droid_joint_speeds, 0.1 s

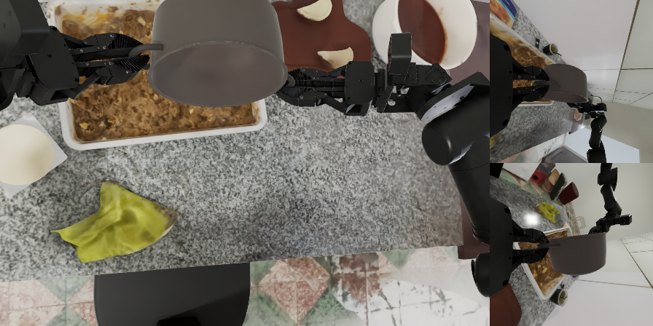R joints -44 -46 42 -93 -43 33 55, 504 -77 220, 10 89 -45, 96 -20 -19, 10. L joints -40 65 -38 -101 55 23 -47, 517 182 278, 33 -85 -40, -92 -38 6, 10. Camera 302 204 852, 9 -31 -95, -3 -95 31

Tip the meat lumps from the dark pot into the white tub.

[-0.01, -0.24, -0.12, -0.29, -0.60, 0.81, 0.01, 1.00, -0.35, -0.01, -0.02, -0.15, 0.47, 1.04, -0.05, 1.00]
